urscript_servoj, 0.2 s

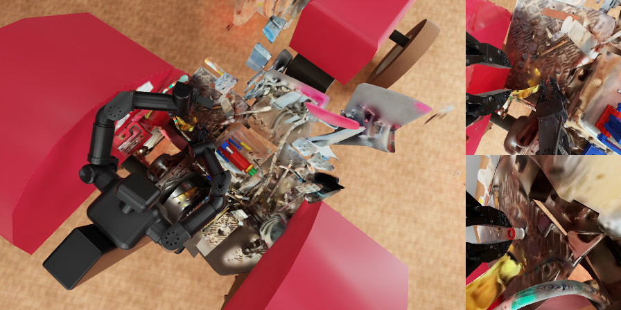R joints -73 -9 95 -74 89 -33 27, 511 147 43, 44 46 -77, -72 70 1, 23. L joints 59 159 58 -80 53 71 -64, 513 199 262, -10 11 -99, -91 -41 5, 42. Camera 324 -289 1586, 12 10 -99, 66 -76 0
servoj([-1.2758, -0.1626, 1.6623, -1.2943, 1.5494, -0.5759, 0.4702]) # right
rq_move(197) # right
servoj([1.0288, 2.7756, 1.0081, -1.3991, 0.9248, 1.2398, -1.1131]) # left
rq_move(150) # left

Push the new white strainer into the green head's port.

servoj([-1.3068, -0.2031, 1.6029, -1.3633, 1.4511, -0.6092, 0.5545]) # right
rq_move(224) # right
